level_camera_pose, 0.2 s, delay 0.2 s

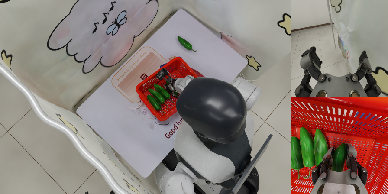R 135 1579 510, -36 88 32, 67 0 74, 35. L -203 1266 -62, -45 27 85, 89 -1 47, 121. Camera 1608, 0 97 26, 100 0 0
R534895377464588532567500574035 L449817234455527585589499547121

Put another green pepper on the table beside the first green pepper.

R534869383462587530562500578030
